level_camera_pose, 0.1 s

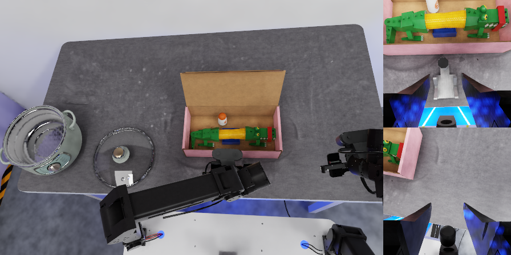R 319 773 219, -7 91 42, 99 2 12, 50. L 18 838 221, 2 86 50, 100 1 -6, 49. Camera 944, -12 91 40, 99 13 0
R580693305493591542599502512050 L504710305502586550600501494049

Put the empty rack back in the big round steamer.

R581693304496591541600500510050 L504709309502585552600502494050
